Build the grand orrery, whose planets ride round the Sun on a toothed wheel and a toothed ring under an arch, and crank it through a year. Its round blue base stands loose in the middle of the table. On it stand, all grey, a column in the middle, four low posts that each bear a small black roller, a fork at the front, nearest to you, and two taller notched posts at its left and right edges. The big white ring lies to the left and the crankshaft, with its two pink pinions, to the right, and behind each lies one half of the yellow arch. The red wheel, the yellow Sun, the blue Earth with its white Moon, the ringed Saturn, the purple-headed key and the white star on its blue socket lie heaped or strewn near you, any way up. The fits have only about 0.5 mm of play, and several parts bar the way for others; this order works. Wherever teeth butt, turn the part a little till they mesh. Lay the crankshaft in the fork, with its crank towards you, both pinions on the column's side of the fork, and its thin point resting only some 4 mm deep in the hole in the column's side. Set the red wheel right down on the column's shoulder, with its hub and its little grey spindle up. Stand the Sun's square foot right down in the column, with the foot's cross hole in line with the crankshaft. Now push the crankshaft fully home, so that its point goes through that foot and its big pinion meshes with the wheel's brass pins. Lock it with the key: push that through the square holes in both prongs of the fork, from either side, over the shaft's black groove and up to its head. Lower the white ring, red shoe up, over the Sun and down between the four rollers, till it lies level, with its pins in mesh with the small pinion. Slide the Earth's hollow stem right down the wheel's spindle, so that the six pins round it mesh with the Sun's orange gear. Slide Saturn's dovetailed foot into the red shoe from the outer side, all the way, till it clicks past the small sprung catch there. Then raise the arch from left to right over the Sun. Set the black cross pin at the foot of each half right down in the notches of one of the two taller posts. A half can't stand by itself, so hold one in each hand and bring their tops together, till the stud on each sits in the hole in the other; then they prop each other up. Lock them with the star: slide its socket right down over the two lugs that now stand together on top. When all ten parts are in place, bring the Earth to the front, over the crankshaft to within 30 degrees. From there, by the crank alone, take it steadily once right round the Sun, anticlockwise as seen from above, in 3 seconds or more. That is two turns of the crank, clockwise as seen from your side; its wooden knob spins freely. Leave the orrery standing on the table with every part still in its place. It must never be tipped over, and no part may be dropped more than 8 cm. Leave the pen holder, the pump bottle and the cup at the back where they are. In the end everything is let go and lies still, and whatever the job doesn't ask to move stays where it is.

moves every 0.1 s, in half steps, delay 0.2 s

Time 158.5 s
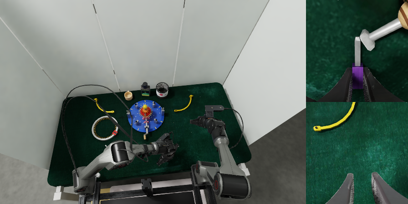C558 R571723356499583555600502499021 L522765311500600500573500568012

R421526540463544550508 L476424502498526500490
R419528540461548550505 L461434524500546500490
R419528540459550546507 L447446543502564500490
R419528540457552544505 L436454554504570502490
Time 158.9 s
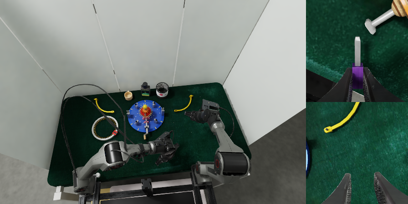C558 R561729362488591540595523477029 L520754310502600498578500562012

R417526540457552542507 L432458553504574502490
R418526538456554540505 L432460551504576500490
R416526538456554538507 L434464554506576501490
R416526538454554535506 L434466554506576501490
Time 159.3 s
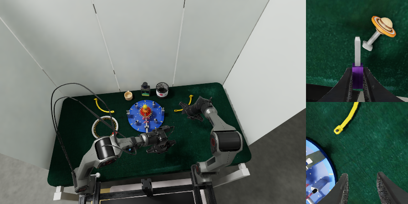C558 R550735370476594524576533444036 L511748318501600499596499528012

R414526537453556531507 L434470554506576501490
R414524537453556531505 L434474554506576501490
R414524537451556529500 L434478554506576503490
R414524537449556529500 L436480554506576503490
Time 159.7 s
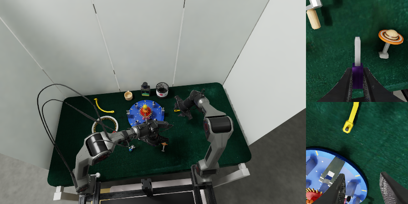C558 R538741378465593511549528417043 L501744328502600500599498486012

R421522530455548526500 L434484554506576503490
R428520519460540522500 L434488554504576502490
R439524508474524515500 L434494554504576504490
R445528502485512509500 L434498554504576504490
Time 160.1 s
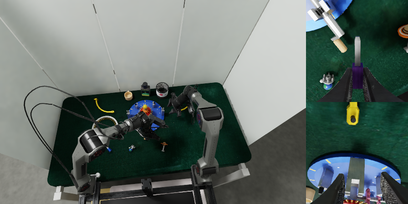C558 R527748386455589500518509402044 L491742337502600502585499447012

R452530497493504505500 L434502552502576504490
R456532501 L434506552502578504490
R468516503 L436512552500576504490
R478504500 L438516552500576504490
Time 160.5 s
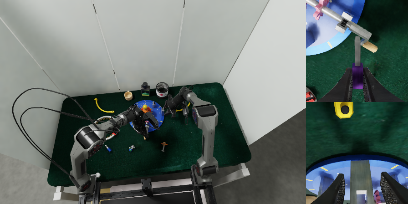C558 R520755386452588496510501401044 L480742347501600502555501417012

R484494498500500504477 L449528545500564502490
R486490499500500504477 L462540538502552500490
R486490497498498504487 L496546524502532500490
R486490499500498504494 L523550512502516498490
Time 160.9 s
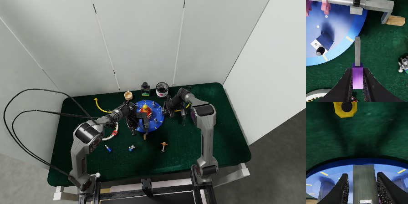C558 R518757386452587497509501400031 L470747354500600500518500402012

R488492499500500502494 L524532504
R488492499500500502493 L520512504
R488492499 L514498505
R488492499500498502504 L510494505
